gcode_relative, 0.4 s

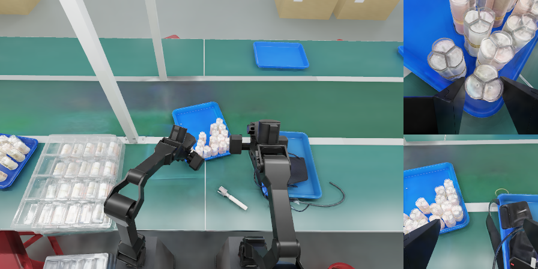R 349 -214 279, 76 -1 -65, -1 -100 0, 86. L 406 18 65, 43 -36 -82, -64 -77 0, 31. Camera -83 -22 950, 56 -1 -83, 0 -100 1

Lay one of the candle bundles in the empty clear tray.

T1 G91 G1 X0.0 Y0.0 Z0.0 A0.0 B0.0 C0.0 S86.0
T2 G91 G1 X6.2 Y28.7 Z68.3 A-4.4 B3.7 C10.5 S0.0
